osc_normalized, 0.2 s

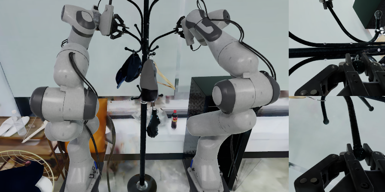R 449 -214 1524, 79 54 -28, 11 33 94, 23. L 358 87 1543, 55 -78 -32, -23 22 -95, 23. Camera -749 -8 1703, 88 0 -47, -1 -100 -1

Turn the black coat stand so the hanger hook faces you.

[0.000, 0.198, 0.010, 0.034, 0.057, -0.038, 1.00, 0.318, 0.210, 0.001, 0.052, -0.071, 0.007, 1.00]
